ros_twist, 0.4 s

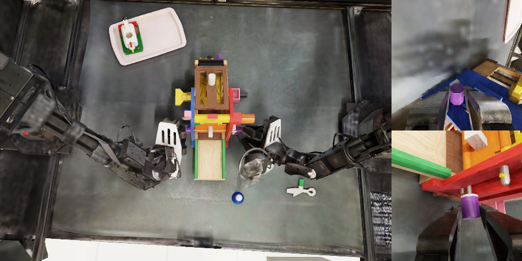R -14 -80 55, 48 72 -50, 71 2 71, 18. L -21 74 53, 69 -21 -70, 72 3 70, 19. Camera -225 26 863, 25 2 -97, 5 -100 0

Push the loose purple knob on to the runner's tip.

right_twist: {linear: {x: 0.000, y: 0.000, z: -0.001}, angular: {x: -0.01, y: -0.01, z: 0.01}}
right_gripper: {position: 0.036}
left_twist: {linear: {x: 0.000, y: -0.002, z: 0.000}, angular: {x: 0.00, y: 0.00, z: -0.01}}
left_gripper: {position: 0.000}
